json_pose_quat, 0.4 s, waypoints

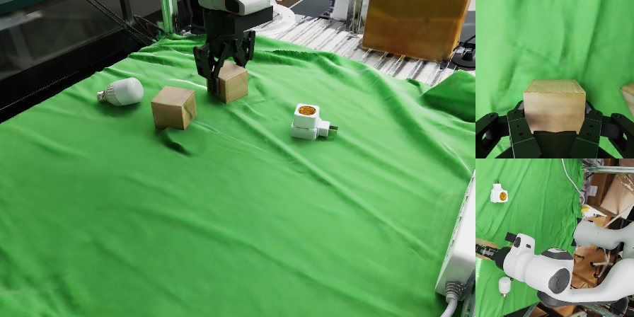R 661 86 37, 0 0 -100, -97 24 0, 56. Camera 69 -334 418, 65 44 -62, 54 -84 -3
{"arm": {"position": [0.661, 0.086, 0.037], "rotation": [0.000, -0.615, 0.789, 0.002], "gripper": 0.056}}

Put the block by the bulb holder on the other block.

{"arm": {"position": [0.629, 0.092, 0.128], "rotation": [-0.001, -0.616, 0.788, 0.002], "gripper": 0.017}}
